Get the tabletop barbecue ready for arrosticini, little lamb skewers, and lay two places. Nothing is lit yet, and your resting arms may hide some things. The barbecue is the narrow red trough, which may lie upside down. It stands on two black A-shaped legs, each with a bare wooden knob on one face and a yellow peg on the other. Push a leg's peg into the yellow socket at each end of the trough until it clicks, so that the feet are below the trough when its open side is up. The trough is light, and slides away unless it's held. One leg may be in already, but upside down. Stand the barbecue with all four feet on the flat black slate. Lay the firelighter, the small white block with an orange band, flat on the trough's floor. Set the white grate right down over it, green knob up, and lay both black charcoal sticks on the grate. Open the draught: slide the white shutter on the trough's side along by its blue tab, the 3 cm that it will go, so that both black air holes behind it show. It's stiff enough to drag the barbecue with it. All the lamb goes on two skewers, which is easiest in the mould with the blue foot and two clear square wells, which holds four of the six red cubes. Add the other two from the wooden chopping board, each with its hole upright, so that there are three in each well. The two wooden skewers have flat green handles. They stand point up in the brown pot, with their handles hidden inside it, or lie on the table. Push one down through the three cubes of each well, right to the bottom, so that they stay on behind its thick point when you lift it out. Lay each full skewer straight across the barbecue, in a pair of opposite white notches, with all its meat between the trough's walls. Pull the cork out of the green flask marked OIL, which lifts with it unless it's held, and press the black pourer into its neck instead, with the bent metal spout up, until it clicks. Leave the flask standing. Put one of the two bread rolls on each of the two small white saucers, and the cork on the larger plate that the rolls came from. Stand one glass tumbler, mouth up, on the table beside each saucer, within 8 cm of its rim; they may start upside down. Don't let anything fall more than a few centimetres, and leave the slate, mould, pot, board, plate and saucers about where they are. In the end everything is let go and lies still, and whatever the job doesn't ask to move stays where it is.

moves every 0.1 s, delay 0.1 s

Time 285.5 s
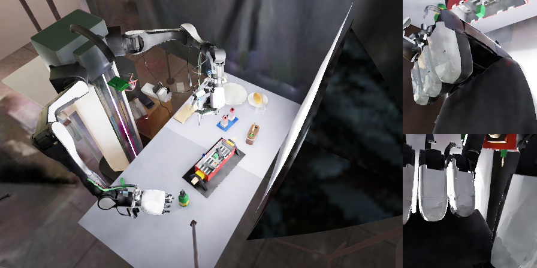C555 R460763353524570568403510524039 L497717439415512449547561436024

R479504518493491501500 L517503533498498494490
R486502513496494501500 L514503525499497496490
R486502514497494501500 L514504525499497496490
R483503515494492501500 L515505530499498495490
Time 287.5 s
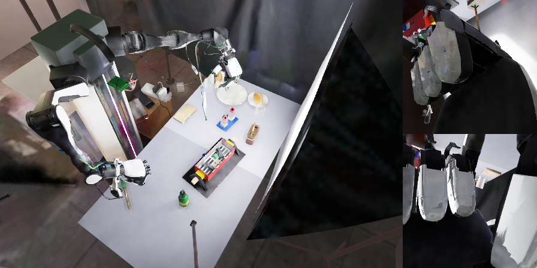C555 R429772380490592539405503469039 L524729488430536438572536440024

R478504520494491502500 L519519526498496494490
R485503515497494502500 L512512518499496497490
R494500507 L504506509
L500501502
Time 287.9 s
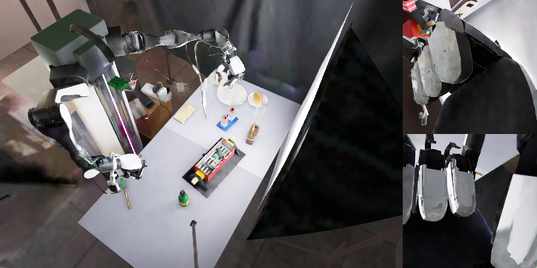C555 R423773386486594530409500458039 L531736496436540434577529443024

R500499498 L499499498
L500499498
hold
hold
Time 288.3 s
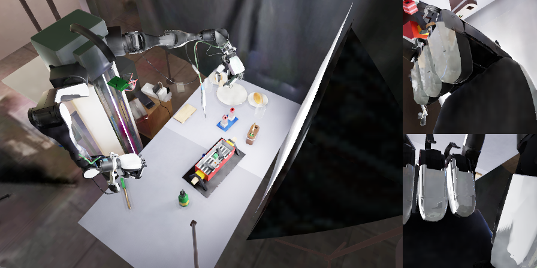C555 R423773386486594530409500458039 L530736497436539434577529443024

hold
R499500500 L506507512499499497490
R499501500 L513514523499498495490
R498501500 L515517528498495495490
L516523531499494495490
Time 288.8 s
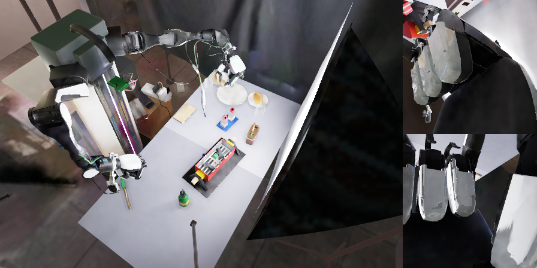C555 R423773386486595530409500459039 L533738500438543435578523441024

L515524529498495495490
L514523525497495495490
L513527520497495496490
L513532515497496496490
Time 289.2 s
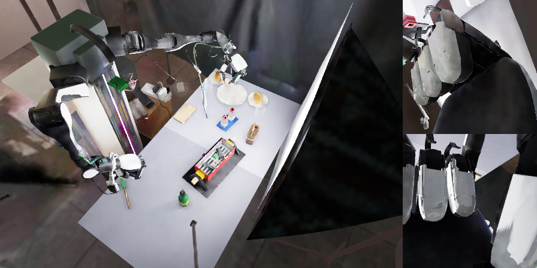C555 R422773386486595530409500459039 L540746510446548431582515445024

L512532512497497496490
L511533508497496496490
L511533506497496496490
L511531504497496497490
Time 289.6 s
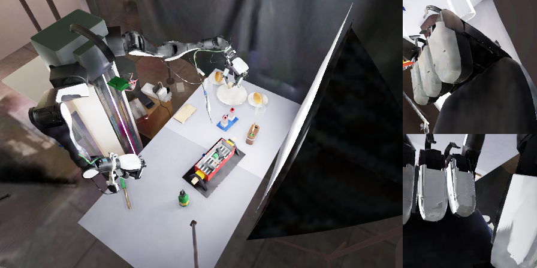C555 R422773386486595529409500459039 L545758514452551428585506448024

L506521503498497499490
L504518501498497499490
L503518501499498498490
L503517500498498498490
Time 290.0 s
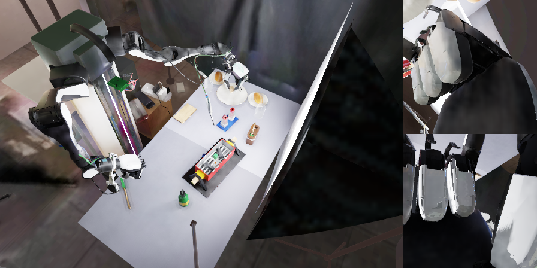C555 R422773386486595529409500459039 L548766516456551426587503450024

L502515500
L500511501
L499509501
L499509500
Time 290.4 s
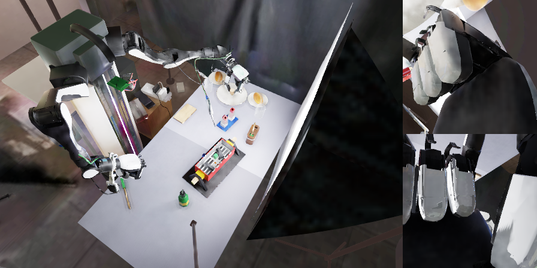C555 R422773386486595529409500459039 L549771515459552425587500451024

L499509499
L499509500
L498510501
L498508501
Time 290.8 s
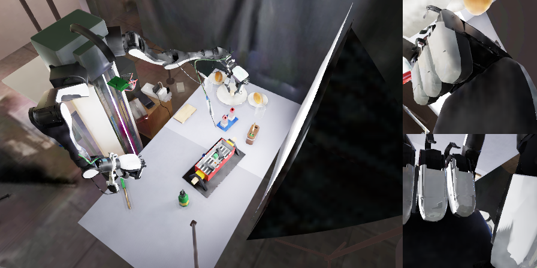C555 R422773386486595529409500459039 L549773515459551425587499451024

L499505500
L499502500
hold
hold
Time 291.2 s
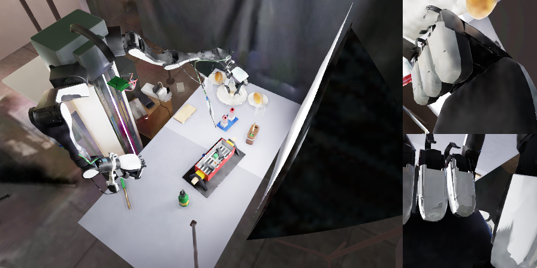C555 R422773386486595529409500459039 L549775515459551425588499452024

L499502501
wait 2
L499503501
L499506502
L499508503
L499507501
L500506499
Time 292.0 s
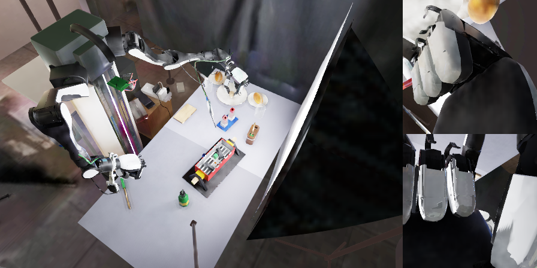C555 R422773386486595529409500459039 L549777516459552425588499452024

L500504499
L500503501
L499503501
L499503501
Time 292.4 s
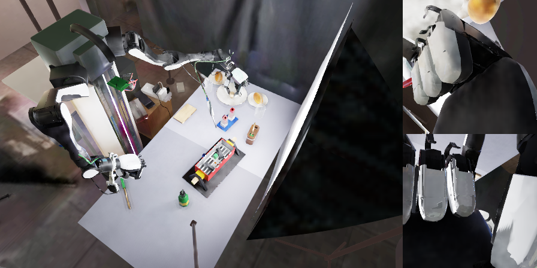C555 R422773386486595529409500459039 L549777515459550424588498452024

L499503501
L499503502
L499503502
L499503501
L499503501
L499503501
L499502501
L499502501
L499502501
L499502501
L499502501
L500502501
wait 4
L499501501501500499526
L499501501501500499526
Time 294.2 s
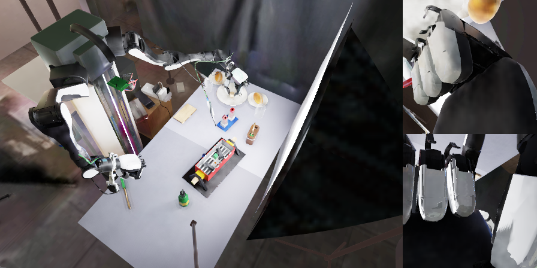C555 R422773386486595529409500459039 L549777515459551424587498452024

L499501500500500500519
L502493496497500500512
L504490495498500499508
L504492496499500498506
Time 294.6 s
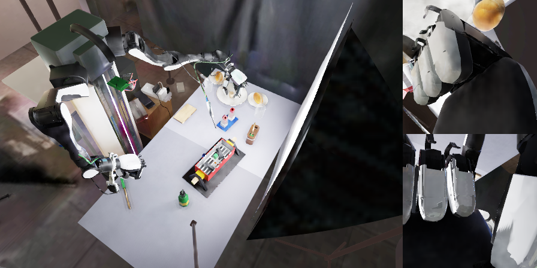C555 R422773386486595529409500459039 L548780516459552425588500452038

L503494497499500498505
L501497499499500499505
L501498500500500500505
L501499500500500500505
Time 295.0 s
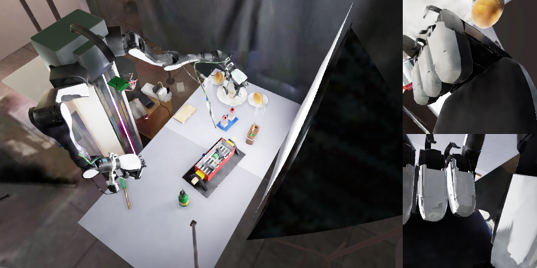C555 R422773386486595529409500459039 L548779516459551424588499452039

hold
L497487493
L493475487
L490462488504502496500
L488456490507505494500
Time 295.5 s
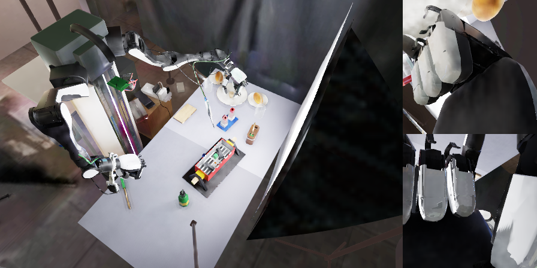C555 R422773386486595529409500459039 L547774513459550424589501453039

L486448495510506491500
L485443498511506490500
L483441493514507488500
L482443488516508488500
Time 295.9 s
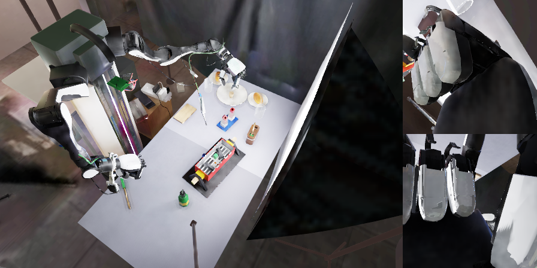C555 R422773386486595529409500459039 L541753511460562433585498448039

L483453477516508486500
L484465471517508485500
L485472465514508485500
L485478465514509485500
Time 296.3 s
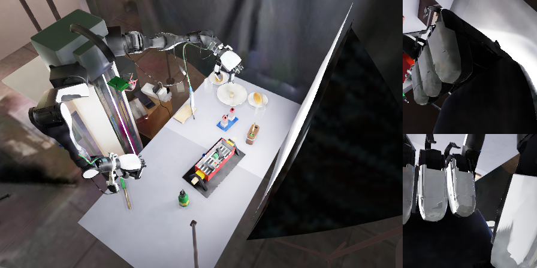C555 R422773386486595529409500459039 L535736503467580449580495441039

L490489477511507489500
L490490474510508489500
L489489469510508488500
L493493479508506491500
